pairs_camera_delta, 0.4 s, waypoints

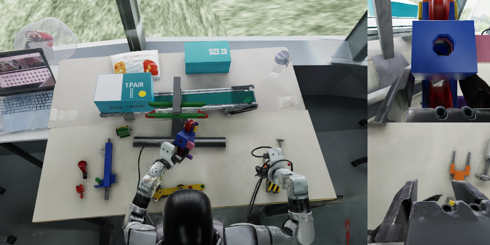R 304 179 1003, -14 -2 99, 99 -7 14, 44. L 3 85 1048, 62 -61 50, 78 43 -45, 50. Camera 1063, -2 -45 -90

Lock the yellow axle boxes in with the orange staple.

R: position x=+36 y=+12 z=+12 rotation rx=-2.7 ry=+7.4 rz=+4.0 grip=+1 | L: position x=+0 y=+0 z=+0 rotation rx=+0.0 ry=+0.0 rz=+0.1 grip=-42
